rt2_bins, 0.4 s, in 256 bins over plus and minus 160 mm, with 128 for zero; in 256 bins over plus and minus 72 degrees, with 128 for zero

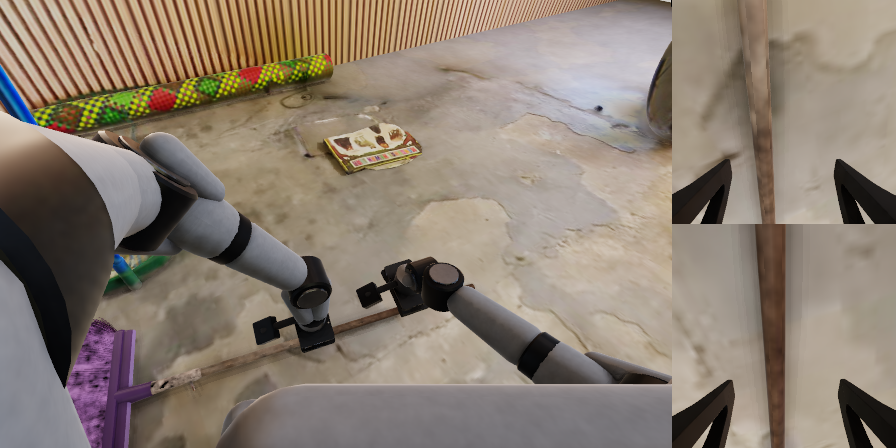R 480 -93 76, 17 1 -98, 93 33 17, 65. L 406 111 92, 31 6 -95, 90 31 31, 66. Base. Camera 64 60 758, 70 0 -72, 0 -100 0

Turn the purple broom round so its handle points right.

0 131 126 179 128 127 127 25 134 133 180 129 127 129 25 128 128 128
